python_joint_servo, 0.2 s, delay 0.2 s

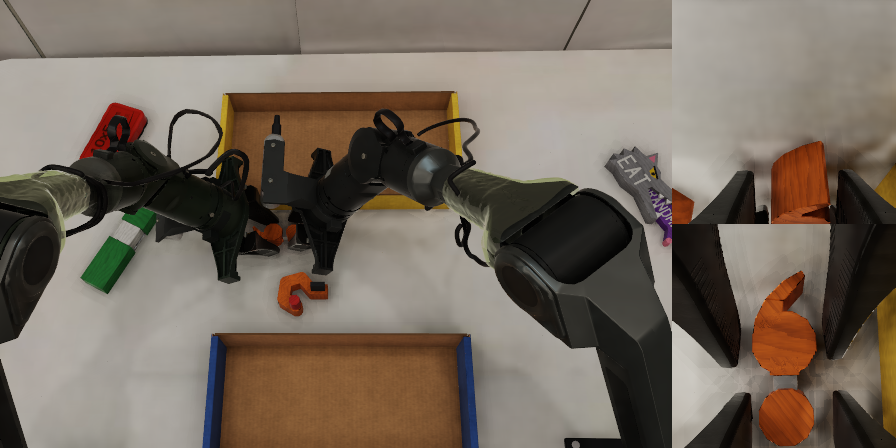R joints 37 133 -89 35 37 -80, 345 58 21, -1 47 -88, 100 2 -1, 33. L joints -15 123 -62 -57 39 -59, 341 100 19, 2 -56 -83, 100 4 0, 36. Camera -9 -11 857, 40 2 -92, 0 -100 -2
right.servo_j([0.652, 2.317, -1.553, 0.615, 0.651, -1.389])
right.gripper.move(0.033)
left.servo_j([-0.253, 2.141, -1.088, -0.994, 0.683, -1.032])
left.gripper.move(0.036)

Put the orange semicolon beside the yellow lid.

right.servo_j([0.656, 2.326, -1.558, 0.607, 0.651, -1.389])
right.gripper.move(0.000)
left.servo_j([-0.253, 2.141, -1.094, -0.988, 0.687, -1.039])
left.gripper.move(0.000)
